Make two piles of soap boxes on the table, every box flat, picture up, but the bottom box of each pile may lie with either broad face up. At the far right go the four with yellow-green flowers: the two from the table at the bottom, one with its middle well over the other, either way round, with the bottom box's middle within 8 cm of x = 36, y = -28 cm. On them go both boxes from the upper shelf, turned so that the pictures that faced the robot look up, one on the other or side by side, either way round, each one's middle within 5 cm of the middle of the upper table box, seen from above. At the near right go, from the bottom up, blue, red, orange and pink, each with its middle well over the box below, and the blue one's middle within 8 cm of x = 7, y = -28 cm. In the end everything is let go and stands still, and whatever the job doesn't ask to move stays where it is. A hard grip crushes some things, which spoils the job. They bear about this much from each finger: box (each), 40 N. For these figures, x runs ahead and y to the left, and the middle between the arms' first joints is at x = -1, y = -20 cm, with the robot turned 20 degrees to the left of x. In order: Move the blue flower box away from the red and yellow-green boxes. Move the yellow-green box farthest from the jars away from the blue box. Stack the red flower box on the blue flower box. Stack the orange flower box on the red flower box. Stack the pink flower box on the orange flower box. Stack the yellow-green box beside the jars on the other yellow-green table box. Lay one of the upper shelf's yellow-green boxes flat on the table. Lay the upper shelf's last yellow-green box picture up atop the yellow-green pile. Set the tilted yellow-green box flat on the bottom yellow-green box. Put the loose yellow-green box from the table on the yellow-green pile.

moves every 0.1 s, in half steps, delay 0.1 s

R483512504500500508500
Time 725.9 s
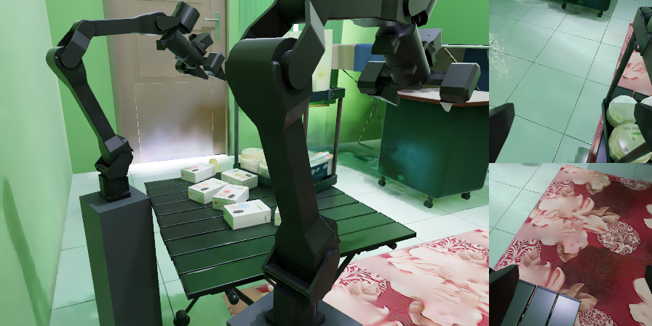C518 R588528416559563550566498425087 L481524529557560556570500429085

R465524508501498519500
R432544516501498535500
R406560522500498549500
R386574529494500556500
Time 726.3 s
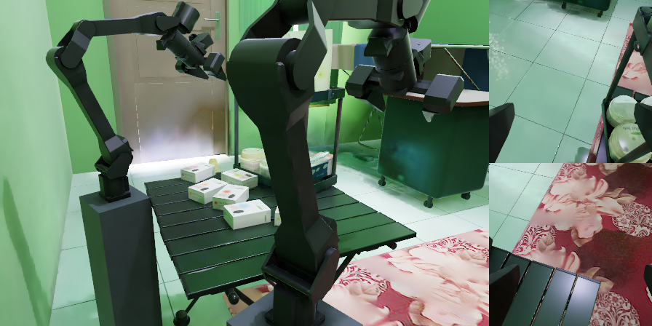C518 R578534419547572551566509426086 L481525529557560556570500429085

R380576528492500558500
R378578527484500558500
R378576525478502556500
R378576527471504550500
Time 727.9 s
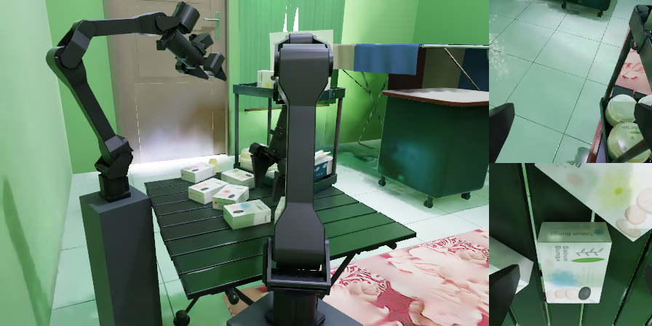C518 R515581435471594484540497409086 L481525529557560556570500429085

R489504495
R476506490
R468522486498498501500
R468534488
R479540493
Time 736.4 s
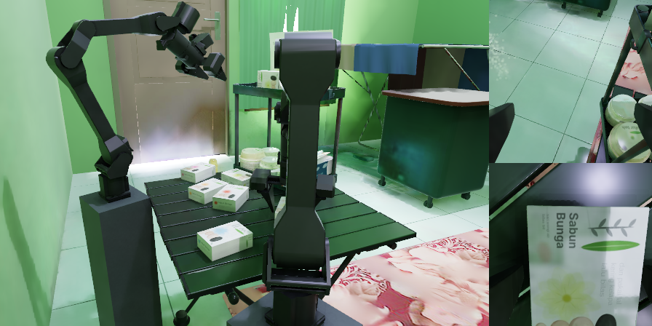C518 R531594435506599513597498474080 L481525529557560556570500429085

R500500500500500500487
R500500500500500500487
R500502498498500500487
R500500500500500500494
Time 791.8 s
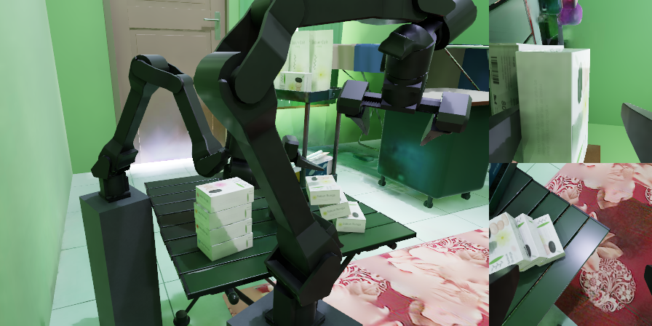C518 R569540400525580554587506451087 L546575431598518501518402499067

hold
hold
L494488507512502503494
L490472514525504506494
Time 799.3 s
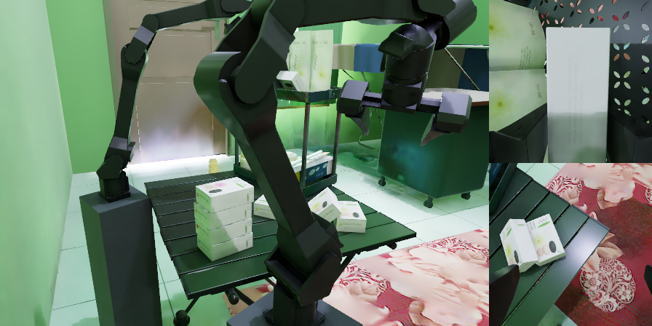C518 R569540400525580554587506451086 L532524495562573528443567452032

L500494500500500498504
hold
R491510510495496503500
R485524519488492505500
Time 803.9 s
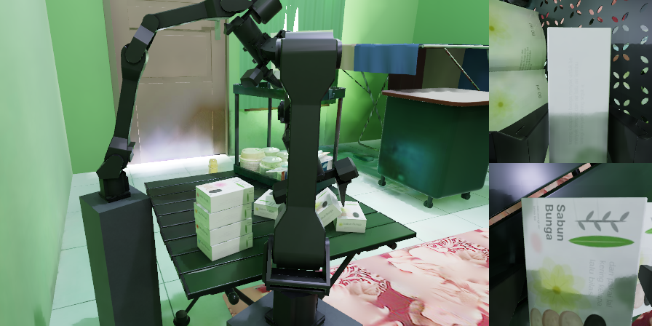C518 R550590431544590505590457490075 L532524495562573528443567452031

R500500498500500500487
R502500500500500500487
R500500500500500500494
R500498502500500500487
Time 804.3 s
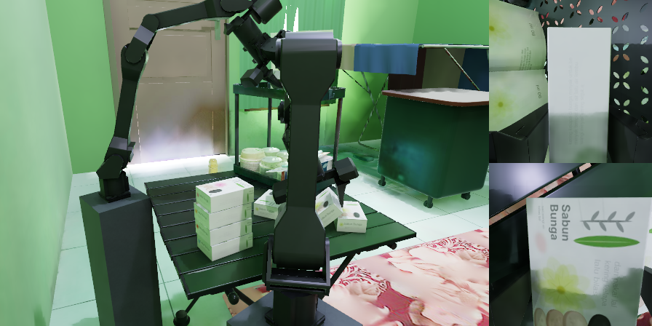C518 R550591431543590505590457490066 L532524495562573528443567452031

R500500500500500500494
R500500498500500500494
R498484500500500508494
R500466502501500519504
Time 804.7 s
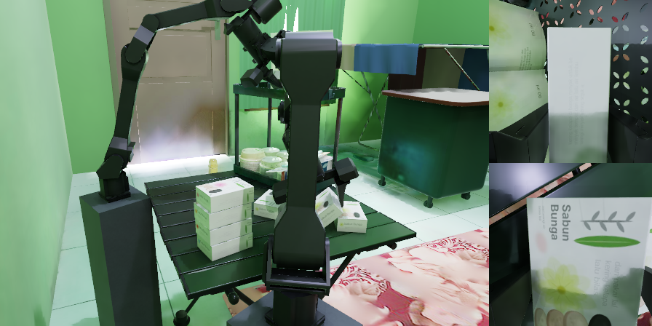C518 R550590431543590505590458489066 L532524495562573528443567452031

R508458502500500531500
R516462496494498540500
R524472496495498546500
R528482495494498548500
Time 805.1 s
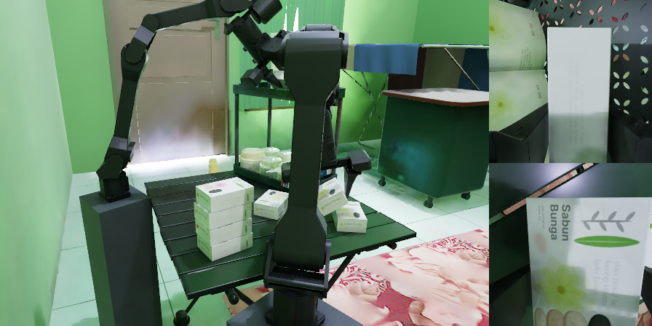C518 R552583431521598504597479490066 L532524495562573528443567452031

R530488497500500549500
R530488497504500549500
R531490500513502547500
R530494497516502545500
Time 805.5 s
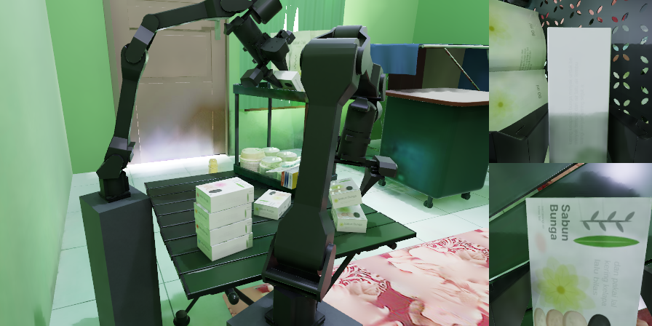C518 R559580430487599504599513489066 L532524495562573528443567452031

R523508498515502532500
R516518500511502521500
R504514501505502512500
R502504500
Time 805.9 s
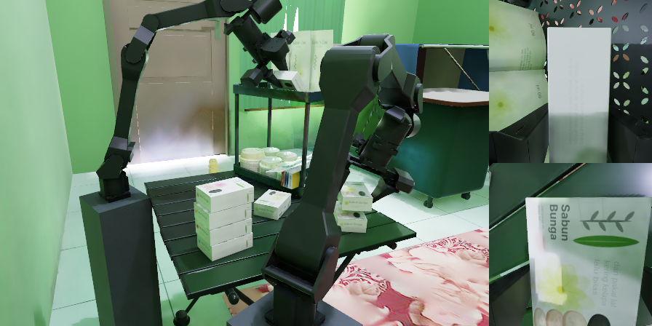C518 R563582429468594513593534489066 L532524495562573528443567452031

hold
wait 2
R500510502499498498500
R500522500
R500522500
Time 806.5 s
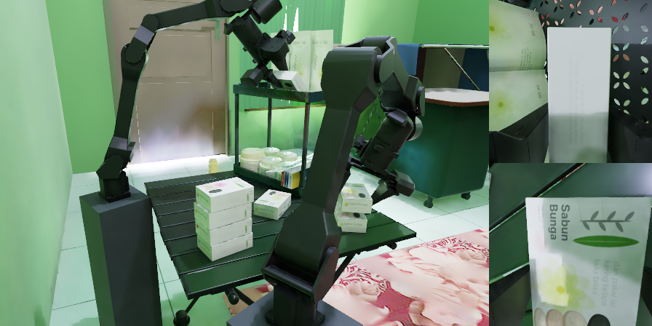C518 R563584429467593514593535489066 L532524495562573528443567452031

R502520500
R502510500
hold
hold
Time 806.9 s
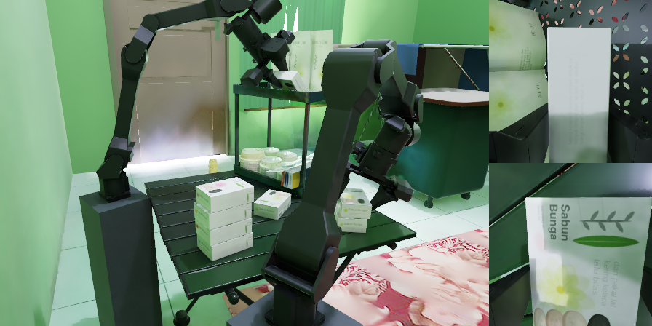C518 R563586429467593513593534489066 L532524495562573528443567452031

hold
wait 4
R498500500500500498521
R498500500500500498521
R500498500500500498513
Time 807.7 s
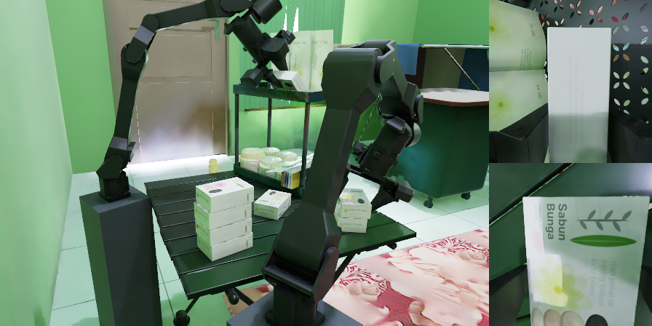C518 R563587429468594513593534489081 L532524495562573528443567452031

hold
hold
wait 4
R506482500
R514464495
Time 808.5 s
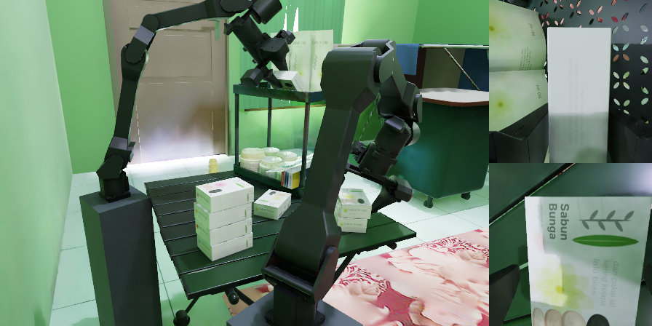C518 R563586430468594514594533490086 L532524495562573528443566452031

R521444491
R524434487
R479438503497528497500
R428448517492556492500
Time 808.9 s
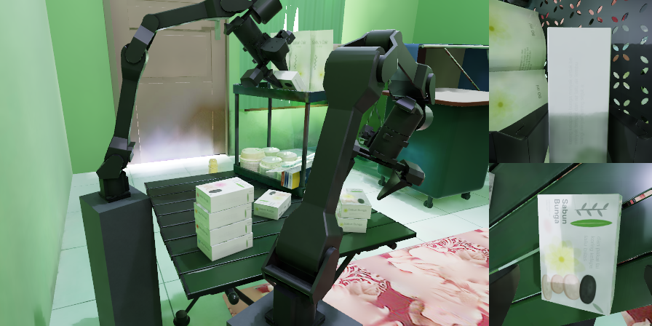C518 R566575428469594514594533488086 L532524495562573528443566452031

R387470532495568488500
R376482533500564484500
R371506538507538473500
R374524543509514463500
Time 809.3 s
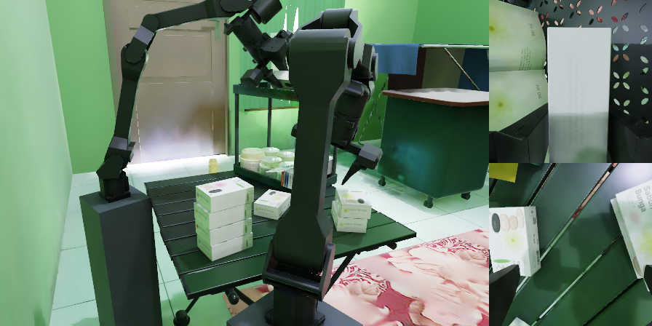C518 R544569434487597521583522450086 L532524495562573528443566452031

R386540542514494454500
R397548542516488452500
R436546532514492468500
R468540521510496484500
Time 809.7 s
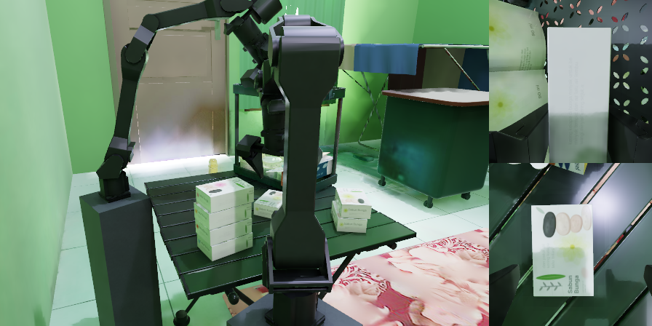C518 R522577442515594530588500453086 L532524495562573528443566452031

R491522510503500495500
R497508503
hold
hold
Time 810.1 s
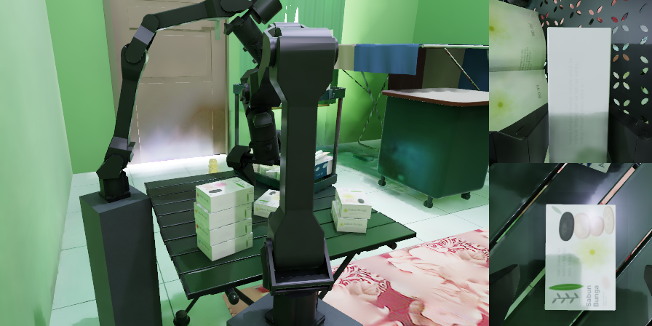C518 R520581444520593532589497454086 L532524495562573528443566452031

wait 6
R501516504
R502530507
R506544510
R507554512
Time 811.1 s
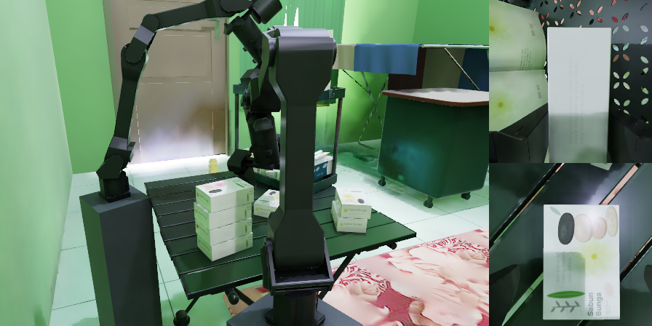C518 R520585444520593532589497454086 L532524495562573528443567452031

R505544514
R504536509
R501520502
R500508500
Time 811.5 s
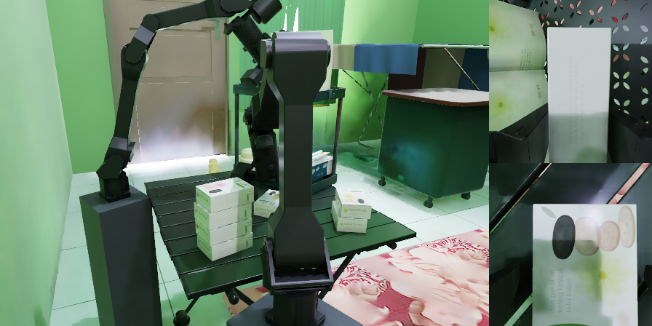C518 R521594446520593532589497454086 L532524495562573528443567452031

hold
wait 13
R500500500500500500494
R498500500500498500494
R500500500500500500487
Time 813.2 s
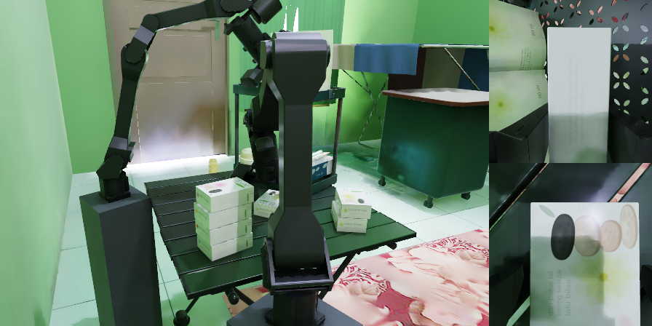C518 R521594446520593532589497454079 L532524495562573528443567452031

R500500500500500500487
R500500500500500500487
R500500500500500500487
R500498500500500500494
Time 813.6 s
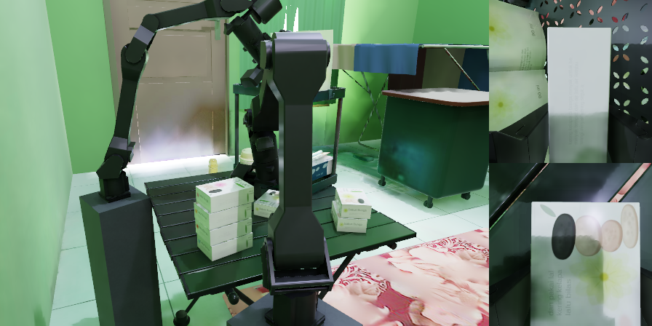C518 R521594446520593532589497454061 L532524495562573528443567452031

R500500500500500500487
R500500500500500500494
R500500500500500500494
R500498502500500500494
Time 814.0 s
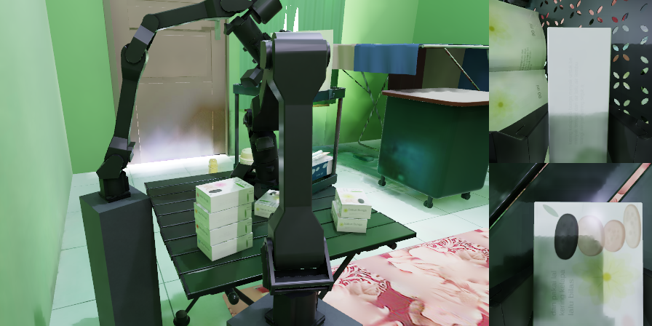C518 R521594446520593532589497454058 L532524495562573528443567452031

R500500500500500500504
hold
hold
hold
hold
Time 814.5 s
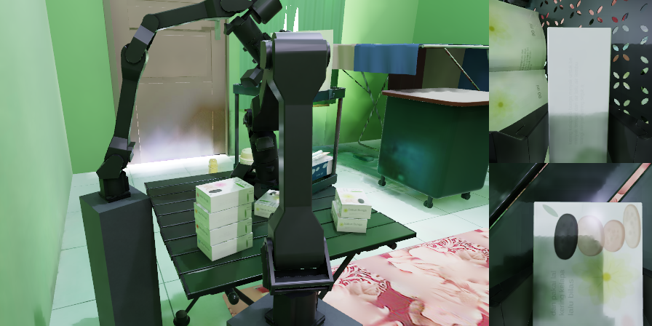C518 R521594446520593532589497454058 L532524495562573528443567452031

R500482500
R500468498500498500500
R505472462499480498500
R515488425495464495500
R548470430491468496500
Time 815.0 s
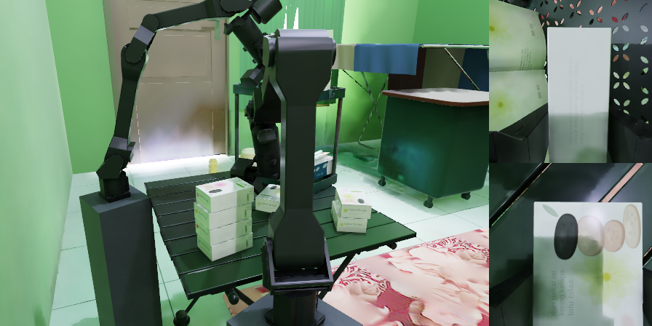C518 R522589442518593533592496462058 L532524495562573528443567452031

R580440454492482498500
R596418479498494501500
R594420486
R601430490500492502500
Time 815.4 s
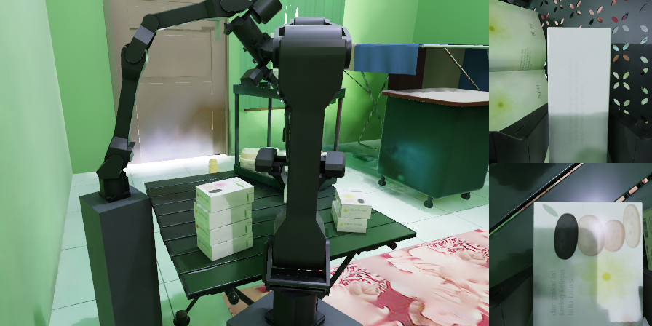C518 R537577433514594531596495473058 L532524495562573528443567452031

R608440490501486502500
R608474490506480501500
R601504492508478500500
R563528495504484499500
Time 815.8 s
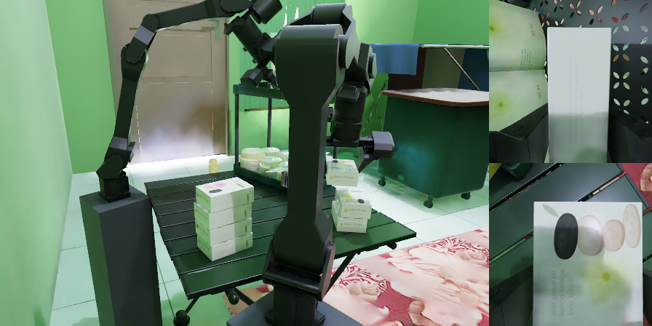C518 R559568431509593535598498482058 L532524495562573528443567452031

R527534499502492499500
R504522501
R502508500
hold
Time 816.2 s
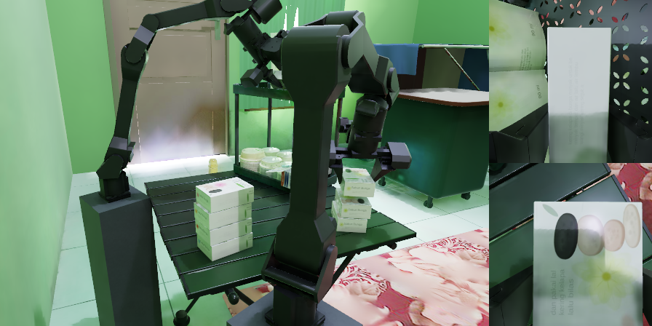C518 R565573431507593537599498487058 L532524495562573528443567452031

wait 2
R500514500
R500524500
R498526500
R498520500
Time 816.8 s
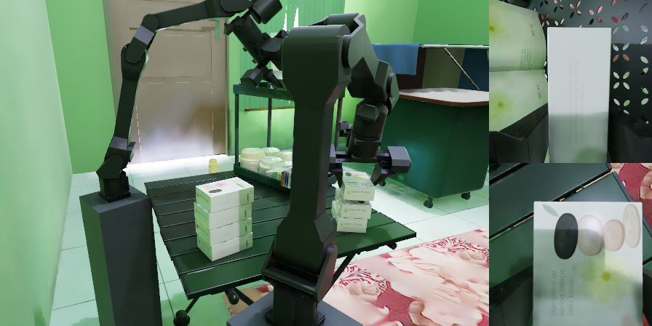C518 R565576431507593537599498487058 L532524495562573528443566452031

R500510500
R500504500
hold
hold
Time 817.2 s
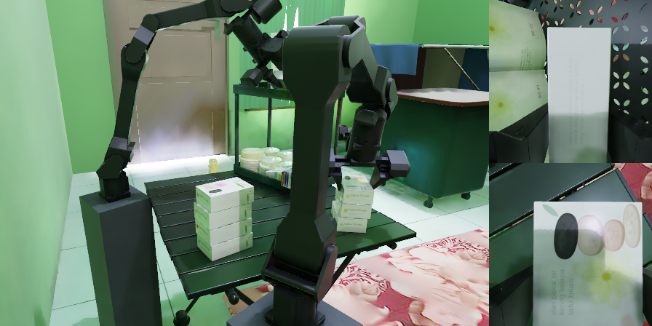C518 R564578431507593537599498487058 L532524495562573528443566452031

hold
R500502498498500500528
R500500498498500500528
R500498500500500500518
hold
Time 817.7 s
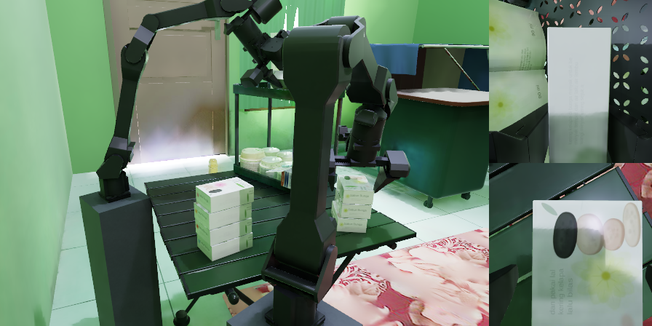C518 R564578431507593537599498487087 L532524495562573528443566452031

hold
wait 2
R499486496 L500500500500500500514
R500470492 L500502500500500500509
R500440485 L500500500500500500505
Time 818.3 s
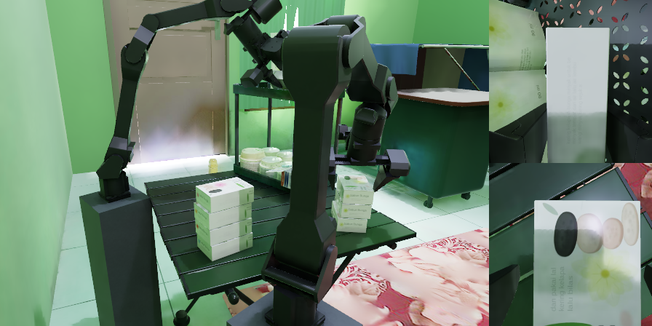C518 R564576430507593537599498487086 L532524495562573528443567452039

R497424479 L500500500500500500495
R505414456510510500500 L497498497
R511416433518520502500 L495496497
R517418416522530503500 L495492497
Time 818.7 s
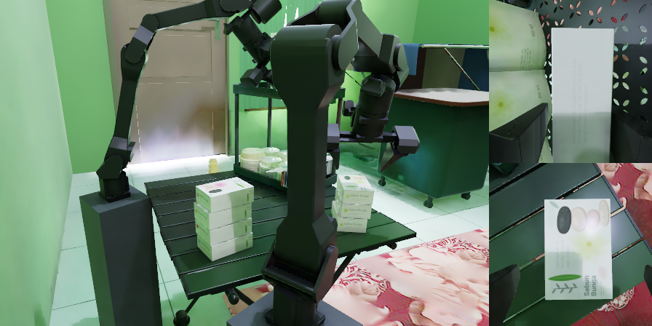C518 R565561424508591540599498483086 L531524495562573527443567452037

R521424408524536504500 L495490495
R520430412524538502500 L493490494
R518434420521536497500 L493492494
R512452443515528498500 L496494499
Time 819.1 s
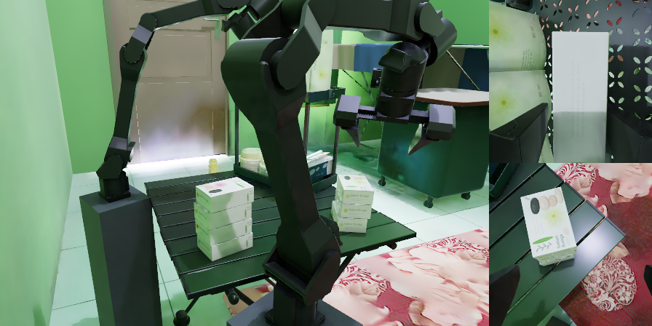C518 R569546407519584551592504460086 L530522494562573527443566452037

R510468461511520499500
R504486483506508500500
R501494494
hold
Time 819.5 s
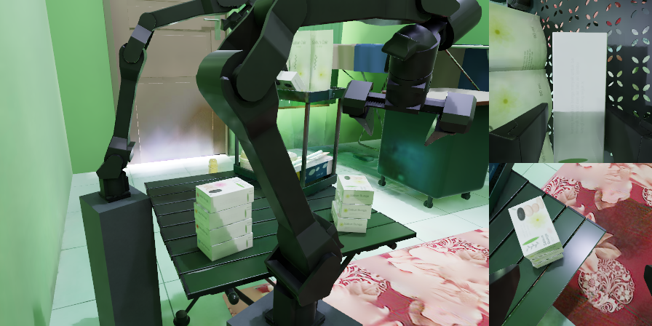C518 R571540400526580554586506449086 L530521494562573527443566452037

hold
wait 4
L500498498500500500494
L500498500500500500494
L500500500500500500494
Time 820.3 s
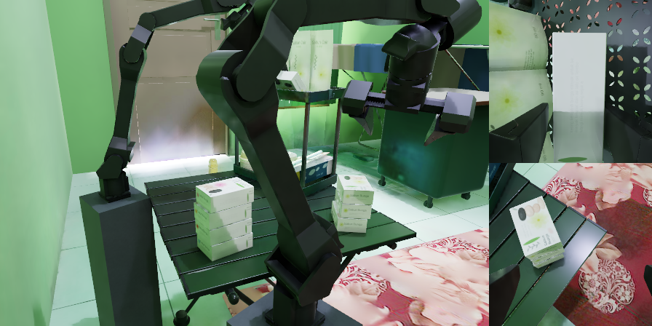C518 R571540400526580554586506450086 L530521494562573527443567452034

L500500498500500500487
L500502498500500502494
L500502502500500500487
L500502500498500500487
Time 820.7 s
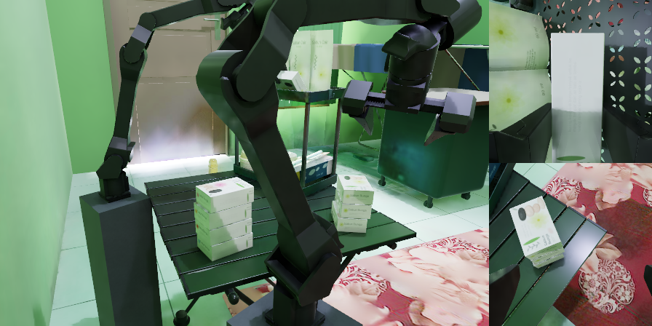C518 R571540400526580554586506450086 L530521494562573528443567452030

L500502500500500500494
L500500500500500500487
L500500500500500500494
L500502500500500500494
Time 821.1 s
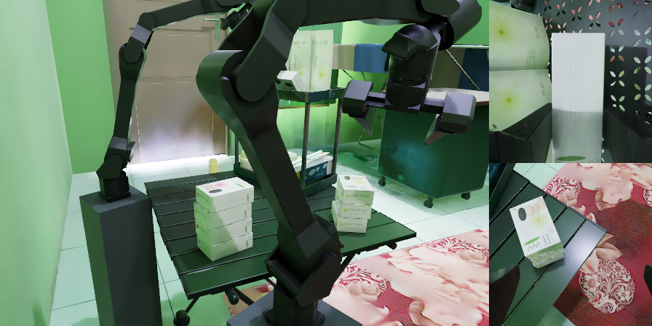C518 R571540400526580554586506450086 L530521494563573528443567452029

L495484497500500500494
L492470492498500500504
L483448471490492491500
L476434449482486481500
